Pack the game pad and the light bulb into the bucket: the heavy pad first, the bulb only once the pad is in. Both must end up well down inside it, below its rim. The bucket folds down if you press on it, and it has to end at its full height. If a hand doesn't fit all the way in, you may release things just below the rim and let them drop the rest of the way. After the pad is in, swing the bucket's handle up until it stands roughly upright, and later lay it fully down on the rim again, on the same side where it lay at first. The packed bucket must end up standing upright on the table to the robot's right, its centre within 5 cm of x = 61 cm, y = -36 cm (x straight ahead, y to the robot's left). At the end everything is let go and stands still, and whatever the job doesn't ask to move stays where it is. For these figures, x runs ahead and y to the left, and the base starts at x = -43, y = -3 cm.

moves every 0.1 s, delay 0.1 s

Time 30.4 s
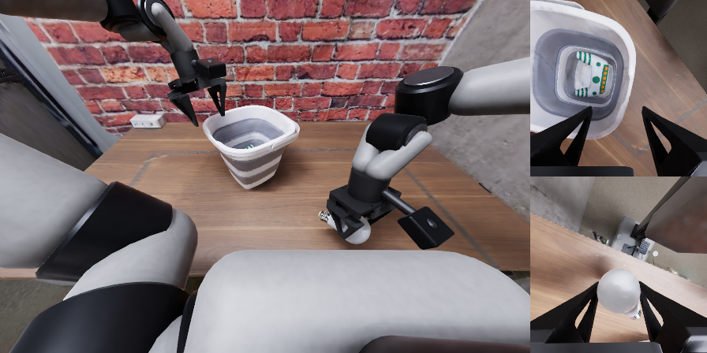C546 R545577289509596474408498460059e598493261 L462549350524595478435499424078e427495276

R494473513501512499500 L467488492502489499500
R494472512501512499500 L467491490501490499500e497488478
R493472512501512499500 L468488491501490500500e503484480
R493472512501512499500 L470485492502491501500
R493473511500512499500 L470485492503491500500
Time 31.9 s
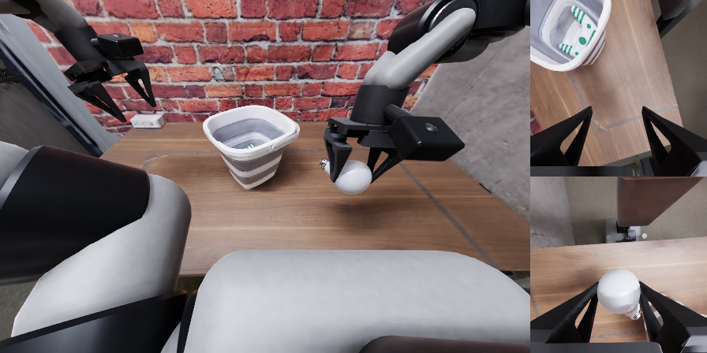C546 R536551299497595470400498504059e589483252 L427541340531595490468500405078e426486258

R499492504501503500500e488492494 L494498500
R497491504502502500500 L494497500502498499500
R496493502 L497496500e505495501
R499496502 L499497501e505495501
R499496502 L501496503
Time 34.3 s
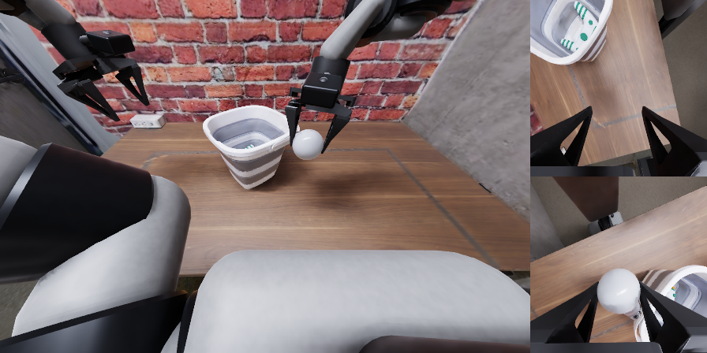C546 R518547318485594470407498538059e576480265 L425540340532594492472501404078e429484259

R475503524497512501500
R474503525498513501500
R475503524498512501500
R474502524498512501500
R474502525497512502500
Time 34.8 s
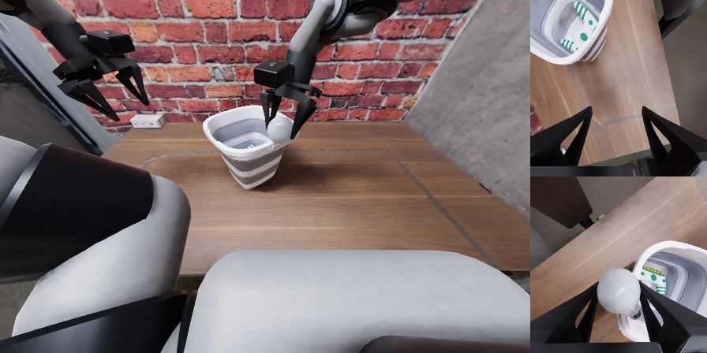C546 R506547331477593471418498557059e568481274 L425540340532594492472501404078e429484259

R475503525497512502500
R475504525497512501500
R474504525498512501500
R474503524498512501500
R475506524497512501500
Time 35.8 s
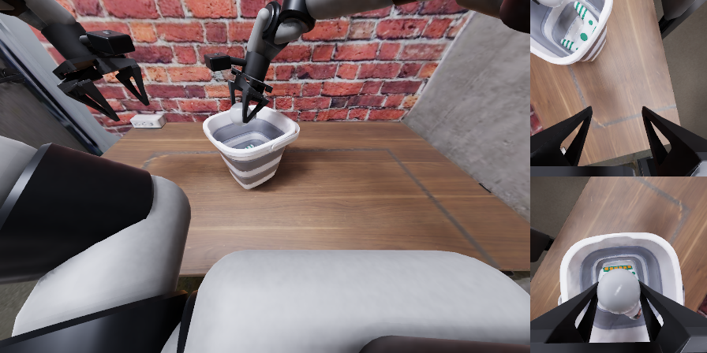C546 R482551355463590478447499585059e550490290 L425540340532594492472501404078e429484259

R498518504499502500500
R498521508500503500500
R500533505
R502538502
R503535500
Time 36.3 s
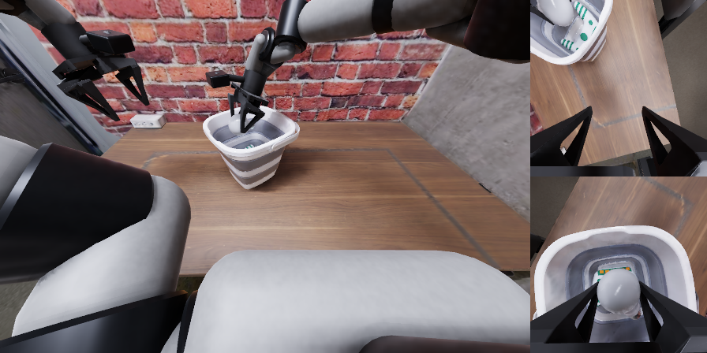C546 R480560357461590479449499586059e551494295 L425540340532594492471501404078e429484259

R502531499
R500529498
R501526498
R502520498
R500510499500500500514
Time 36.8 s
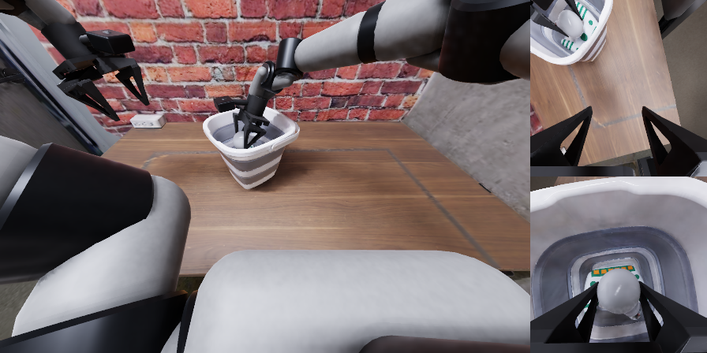C546 R481573357462590478450499587059e551499298 L425540340532594492471501404078e429484259

R501506499500500499514
R501505498500499499509
R501505498
R502504499
R502504499
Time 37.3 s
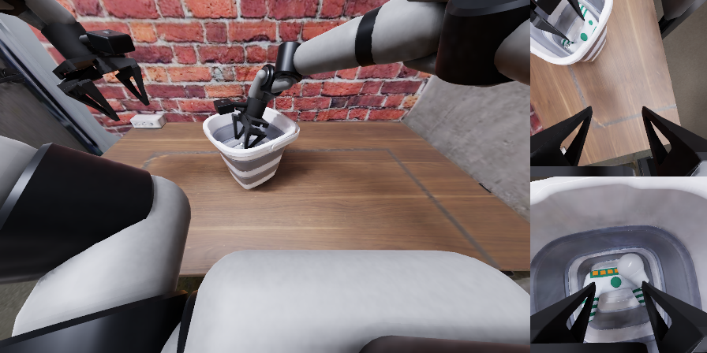C546 R480574357461590479450499587071e551499298 L425540340532594492471501404078e429484259

R501480499
R500455499
R503440503503498502500
R508438508507496504500
R518457513510493506494
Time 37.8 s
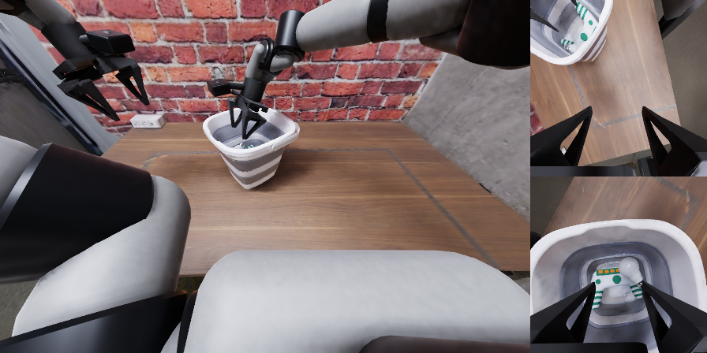C546 R480560356462590479447497584071e552495295 L425540340532594492471501404078e429484259

R521472516513491507494
R522485517515491507500
R521490516515491508500
R520494514514490508500
R522496516514490508500
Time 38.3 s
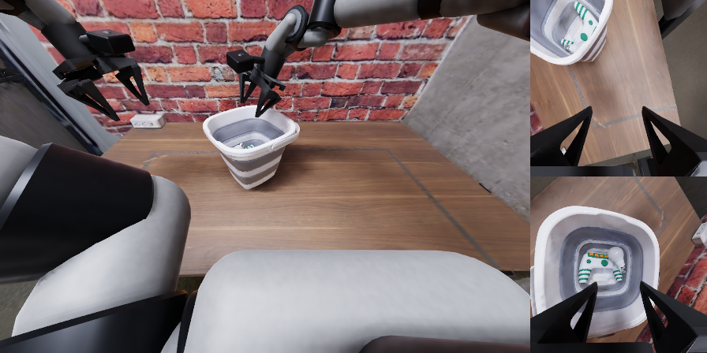C546 R489548364453588494435470570065e560492292 L425540340532594492471501404078e429484259

R522497517514490508500
R522496517514491508500
R523495517514491508500
R522494517514491508500
R521494517514491509500
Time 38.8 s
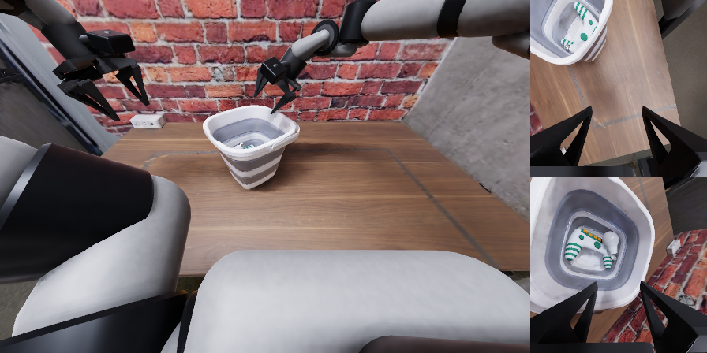C546 R499547371441581504429446545065e567496294 L425540340532594492471501404078e429484259

R521495517514491508500
R521496516513491508500
R520496515513490508500
R517500514514490508500
R513505511513490508500
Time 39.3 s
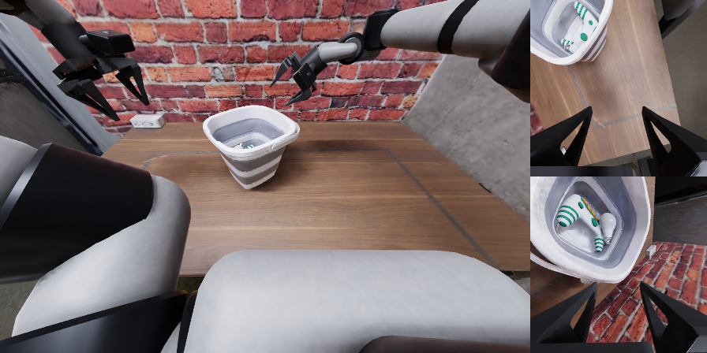C546 R509544379429569513433428515065e570503298 L425540340532594492471501404078e429484259

R508510507513489508500
R508514506513490508500
R505519502512490508500
R504519502510492507500
R505517502508495505500
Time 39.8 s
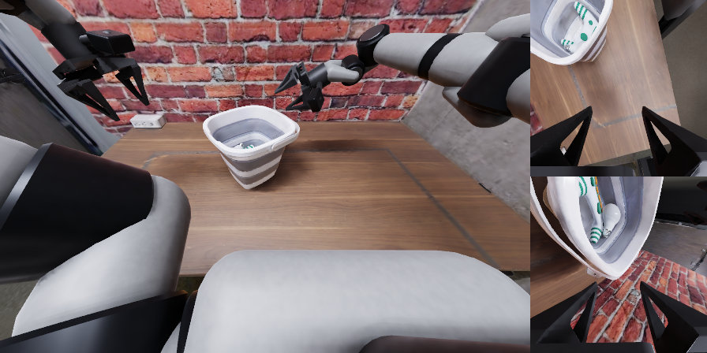C546 R511550381418556512443419484065e574513303 L425540340532594492471501404078e429484259

R503512502506496504500e520526503
R502508502505497504500e518527503
R505513501503498502500
R505516500503498501500
R502507500504498502500
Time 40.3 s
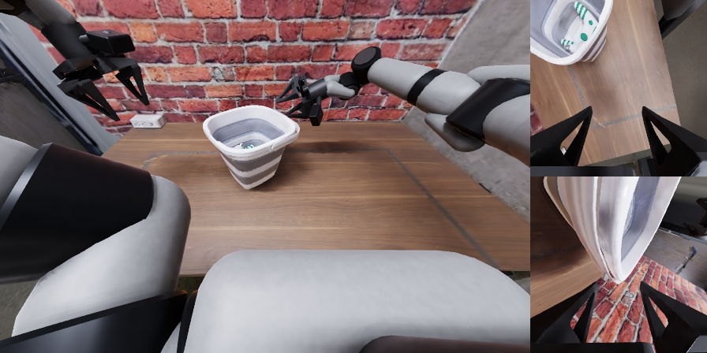C546 R512556382414549511450418472065e581524305 L425540340532594492471501404078e429484259

R501504501505498503500e509524502
R502503502504498502500e508527502
R504510500
R503509500
R502502501
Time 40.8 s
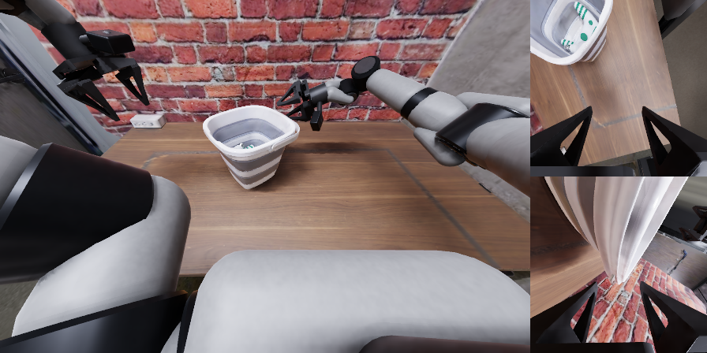C546 R512558382411545511454418465065e584533306 L425540340532594492471501404078e429484259

hold
hold
hold
hold
hold
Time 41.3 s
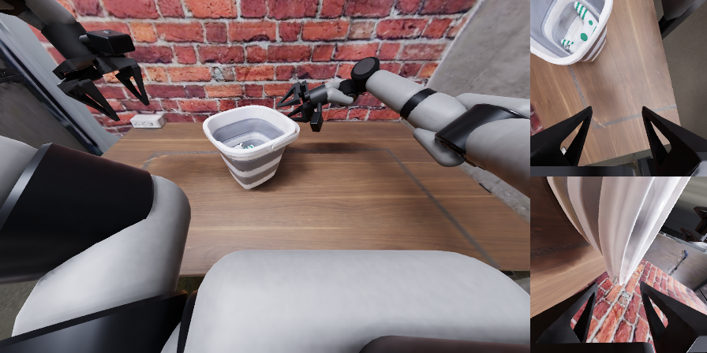C546 R512558382412546511454418465065e584533306 L425540340532594492471501404078e429484259

hold
R493503496500499500500
R486507491500497500500
R486499490
R490493494e504510499
R496482498e503505500
R499476498
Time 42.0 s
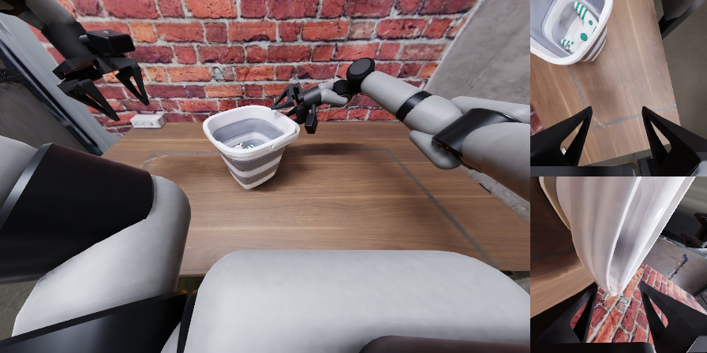C546 R508558379412547509453419464065e584534306 L425540340532594492471501404078e429484259

R498472498
R497464498
R494462496
R493464494
R491465492
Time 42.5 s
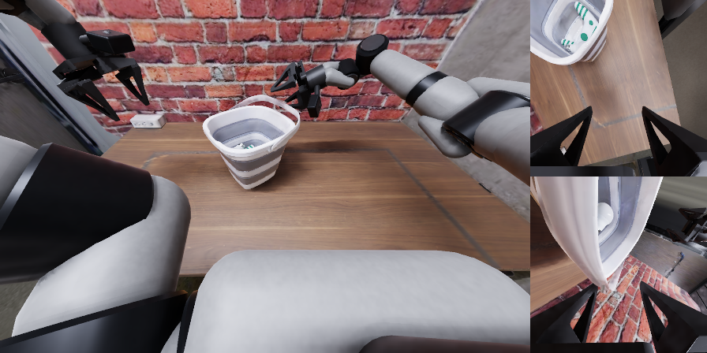C546 R506545378412546509454419464065e583528306 L425540340532594492471501404078e429484259

R489466491
R501490500499501502509
R513514510498501504509
R516524512497501504505
R501522500497500503500
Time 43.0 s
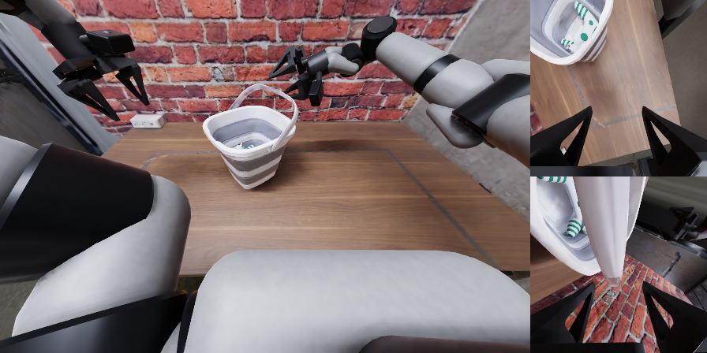C546 R507540378411545509455418465073e582524305 L425540340532594492471501404078e429484259

R485511489
R488500491500500502460
R498499498500501501460
R505499504500502500460
R502498502500501501462
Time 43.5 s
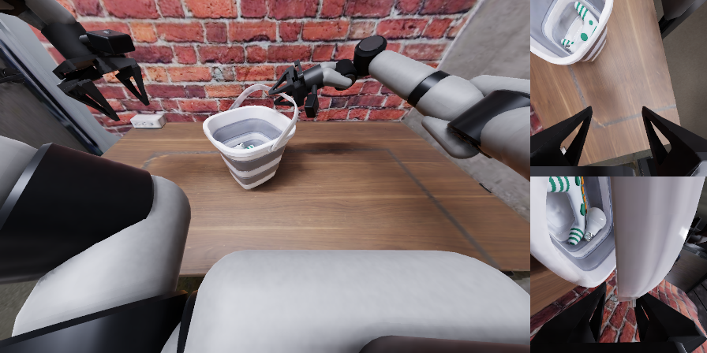C546 R504545375410544507457417466030e584528305 L425540340532594492471501404078e429484259

R501498501500501501477
R500498501500500501480
R502498503500501501480
R500500501500500500480
R496494498505500494490
R493487494510500487490
R490481493514500483490
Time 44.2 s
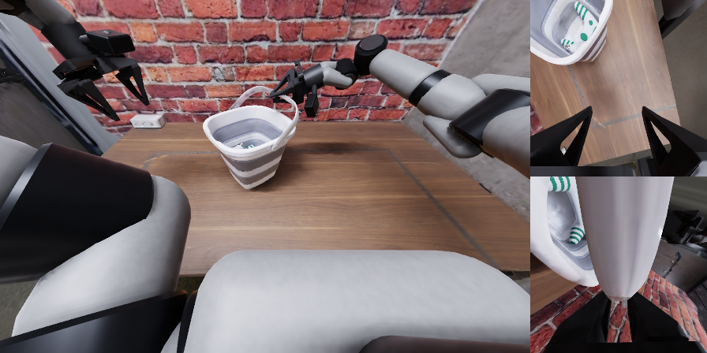C546 R503544375412547509454419463021e584526304 L425540340532594492471501404078e429484259

R489481491514500483490
R489483491513500484490
R488484490513500483490
R487485489514500483490
R486486489514500483490
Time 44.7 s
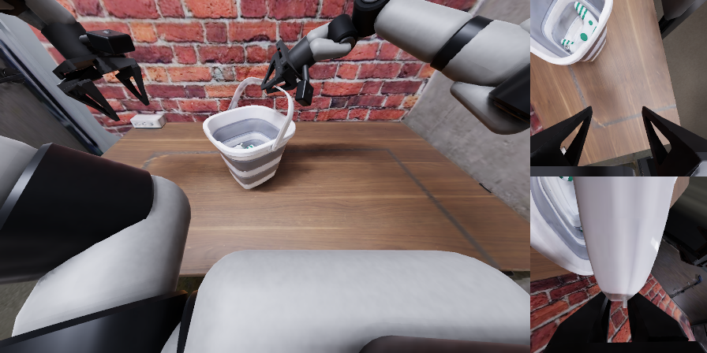C546 R497537371429567522433447448021e583513300 L425540340532594492471501404078e429484259

R486488488513500484490
R485489488513499484490
R484490487513499483490
R483491487514499483490
R482492486514499483490
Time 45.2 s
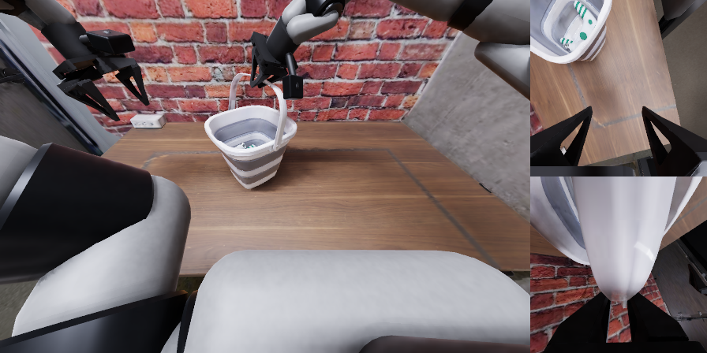C546 R491533366450578538422480440021e578502296 L425540340532594492471501404078e429484259

R483494486513499485490
R488494491509499491490
R493488495503499497490
R497483498
R497477498
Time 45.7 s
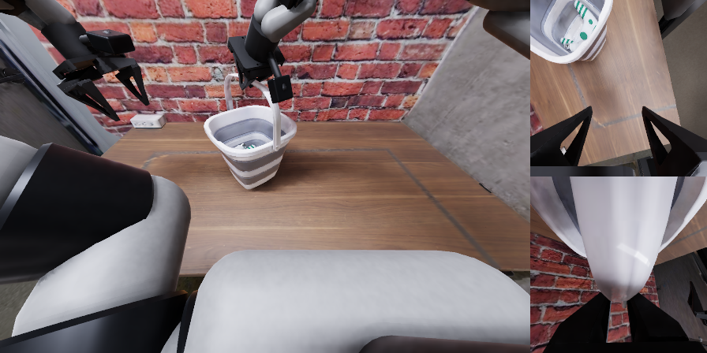C546 R486533362464580548421501439021e573496294 L425540340532594492471501404078e429484259

R496471498
R495475499503500501490
R495483498503500501490
R496490498
R496490498
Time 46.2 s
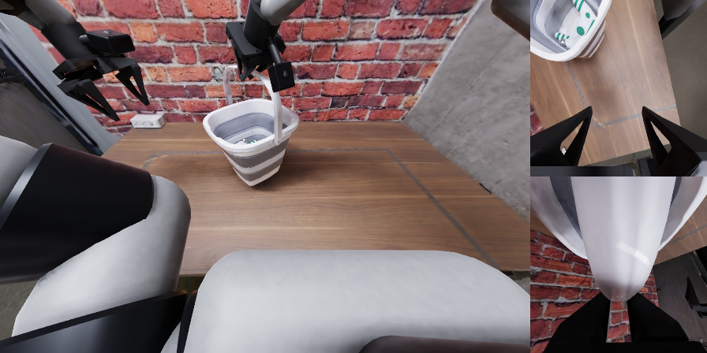C546 R486528361465580548421502438021e571493293 L425540340532594492471501404078e429484259

R495490499
R496490499
R496491499
R497492499
R498496499
R499498500
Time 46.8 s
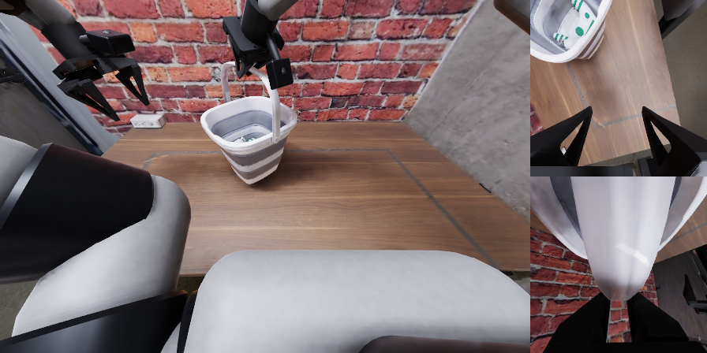C546 R485526361464579549421502438021e571493293 L425540340532594492471501404078e429484259

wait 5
R507499500500501500490
R514499500500503500490
R526499500500507500490
R533501500500510500490
R538500500500511500490
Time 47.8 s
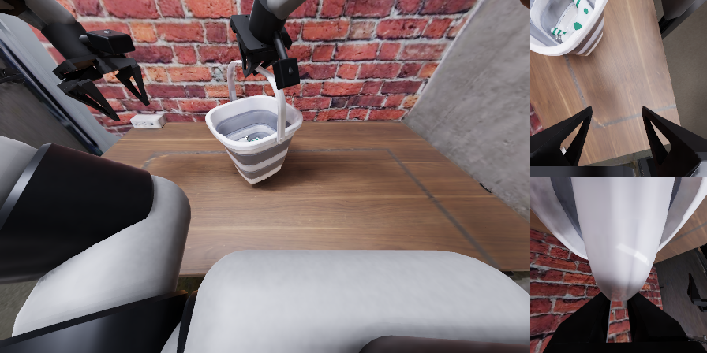C546 R491526360466579551418502443021e575492290 L425540340532594492471501404078e429484259

R541499501500511500490
R533498501500509500490
R533499501500509500490
R535499499500510500490
R538500499500511500490
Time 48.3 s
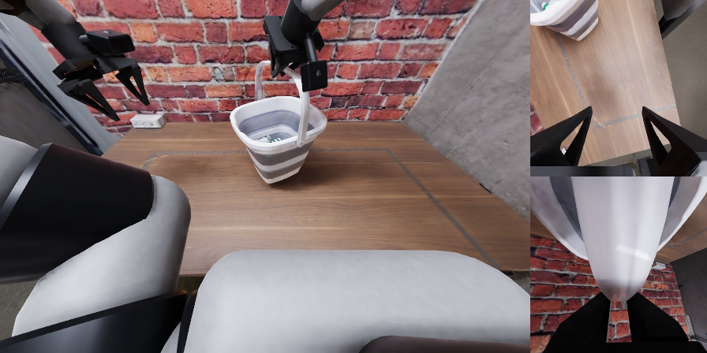C546 R507526360475579556410502457021e584490281 L425540340532594492471501404078e429484259

R540499500500511500490
R540498500500511500490
R539499499500511500490
R539499499500511500490
R539499499500511501490
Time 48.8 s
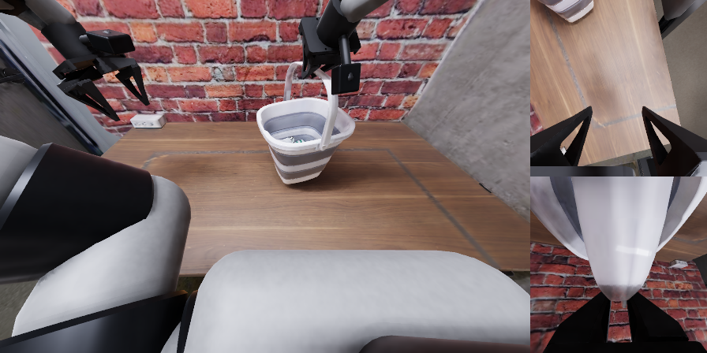C546 R525526359486579559404502473021e591489271 L425540340532594492471501404078e429484259

R538499499500511501490e515503483
R539500499500511500490
R540501499500511501490
R538503498499510501490
R539502498499511500490
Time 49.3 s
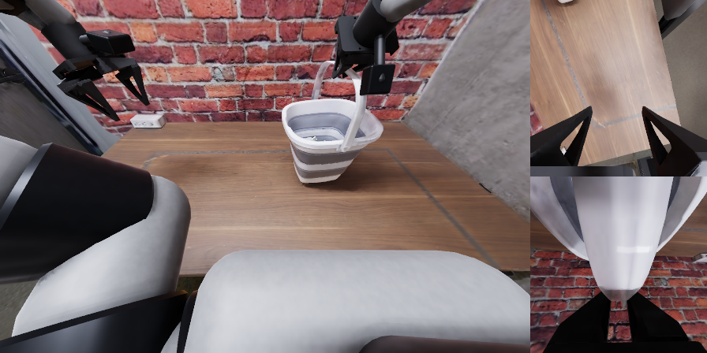C546 R543526359496579561400502491021e597490262 L425540340532594492471501404078e429484259

R539500498500511500490
R538499498500511501490
R539499498500511501490
R540499498500511501490
R540499499500511500490
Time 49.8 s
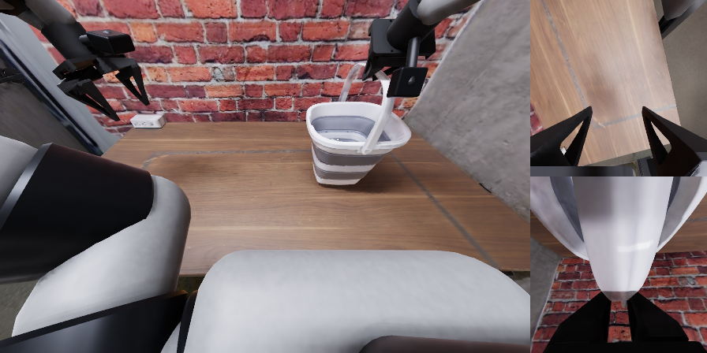C546 R561526358506579561400502508021e600491255 L425540340532594492471501404078e429484259

R541499499500512500490
R540499498500512501490
R532499498500509501490
R531500498500508500490
R532502498500509500490
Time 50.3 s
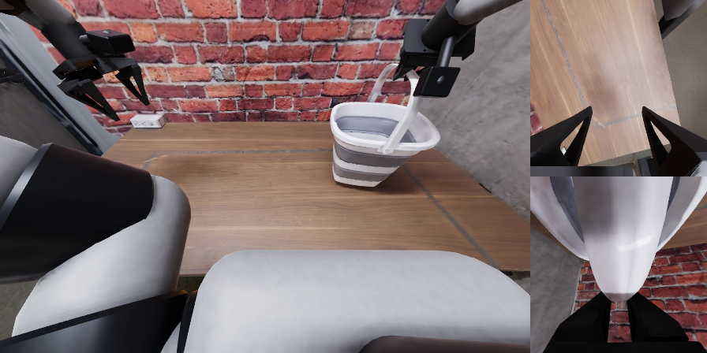C546 R578526357516579559403501525021e602492249 L425540340532594492471501404078e429484259

R533505498500509500490
R530506499500508500490
R521510500500506500490
R514513499499504500490
R508514499
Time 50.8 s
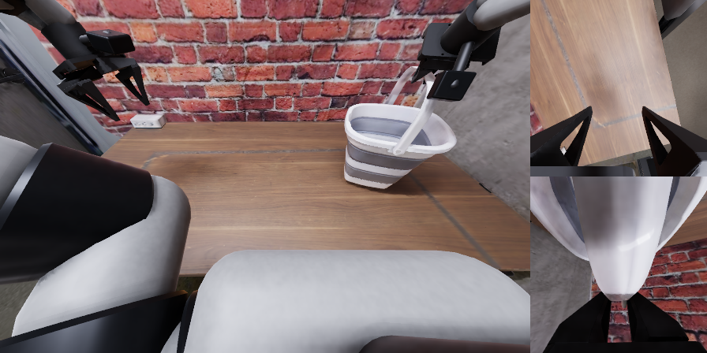C546 R590528357523579557407501536021e603493247 L425540340532594492471501404078e429484259

R504514499
R501513500
R501512500
R501509500500499501514
R500509499499499501514
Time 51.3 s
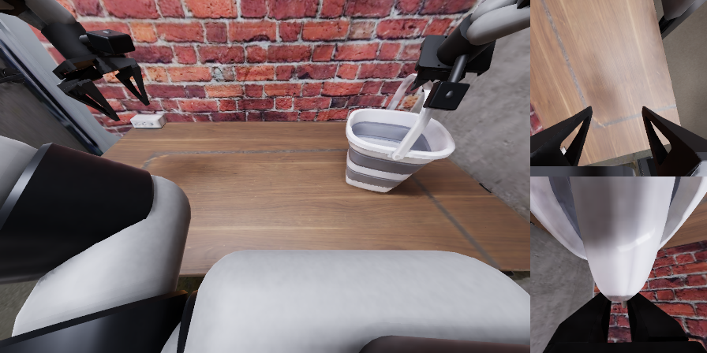C546 R591531357524578557407501538021e604494246 L425540340532594492471501404078e429484259

R500509499498500501512
R499509498
R500509498
R500509498
R500508498
R512502491501500506500
R525498485504500512500
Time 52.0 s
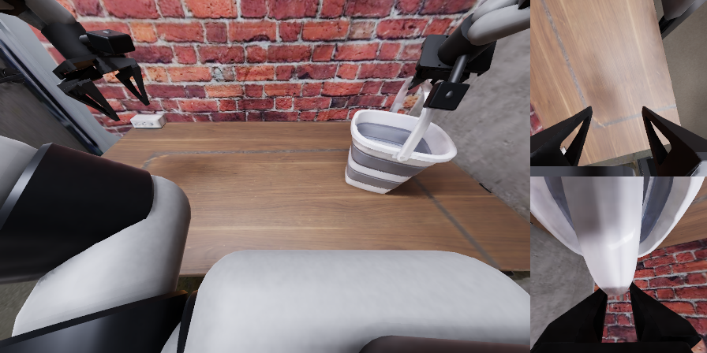C546 R591531357523578559407499537033e604494245 L425540340532594492471501404078e429484259

R527498485503501510500
R528505487503502509500
R529512488504500511500
R531515487503501511500
R533519487503502511500
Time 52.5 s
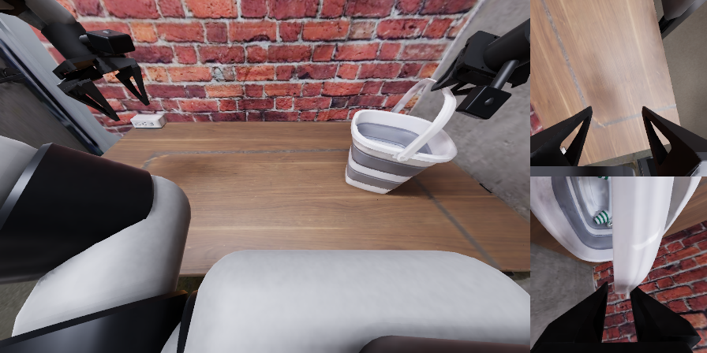C546 R603532351507575565409477535033e606497235 L425540340532594492471501404078e429484259

R529522488504500512500
R529523488503501511500
R526526489503502512500
R522528491505501513500
R521528491503501511500
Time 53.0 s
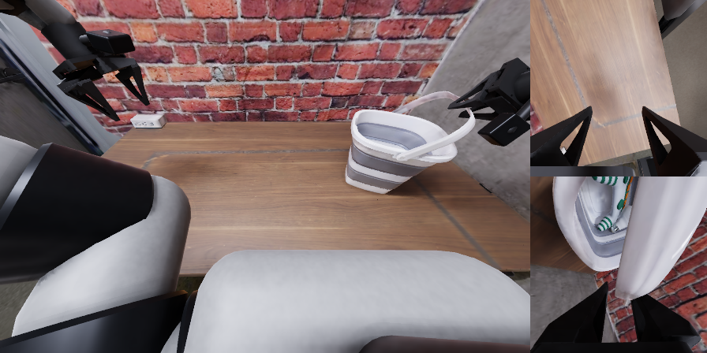C546 R614542346490570571416456532033e607500230 L425540340532594492471501404078e429484259

R518530492504501512500
R514532495506501515500
R512528494502501510500
R511521495501501507500
R508514498504500508500
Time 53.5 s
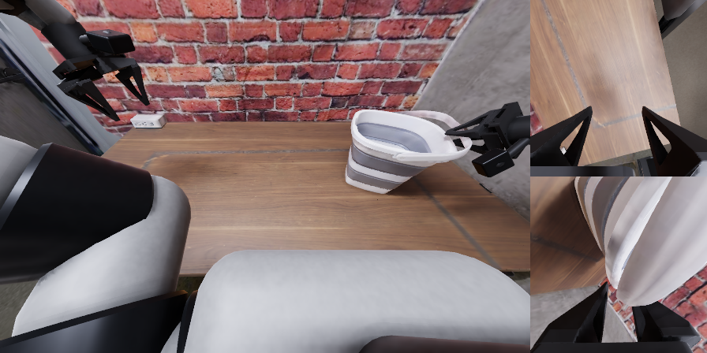C546 R621556343477561575428437529033e608502232 L425540340532594492471501404078e429484259

R511518496503500506500
R509523494500500505500
R511516495
R515516493
R516496482498501499540
